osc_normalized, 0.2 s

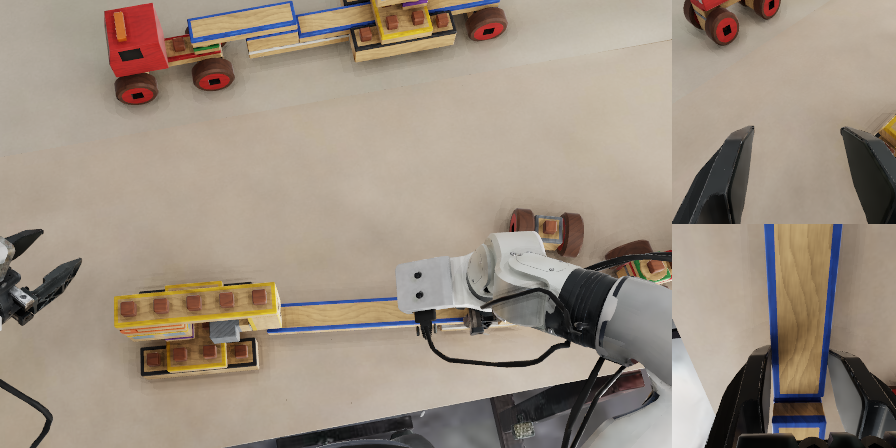R 251 -152 51, -2 1 -100, 100 -4 -2, 31. L 337 285 119, 65 -56 -51, -65 -76 0, 49. Camera 70 17 929, 31 -3 -95, -10 -100 0

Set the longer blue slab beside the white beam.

[-0.003, -0.004, -0.012, 0.000, 0.000, 0.000, 1.00, 0.000, 0.000, 0.000, 0.000, 0.000, 0.000, -0.22]
